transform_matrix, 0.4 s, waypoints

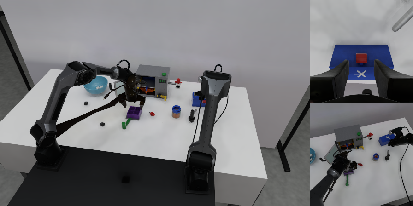R 502 -334 89, 46 5 -88, -12 99 0, 38. L 395 52 70, 17 -1 -98, 1 100 -1, 85. Camera -498 -229 888, 75 13 -65, 18 -98 0
right matrix: -0.878 -0.116 0.465 0.502 -0.103 0.993 0.054 -0.334 -0.468 -0.001 -0.884 0.089; gripper: 0.038
left matrix: -0.985 0.007 0.174 0.395 0.006 1.000 -0.008 0.052 -0.174 -0.006 -0.985 0.070; gripper: 0.085

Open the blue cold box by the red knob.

right matrix: -0.879 -0.115 0.463 0.517 -0.102 0.993 0.053 -0.332 -0.466 -0.001 -0.885 0.057; gripper: 0.039
left matrix: -0.985 0.007 0.173 0.395 0.006 1.000 -0.007 0.052 -0.173 -0.006 -0.985 0.070; gripper: 0.086
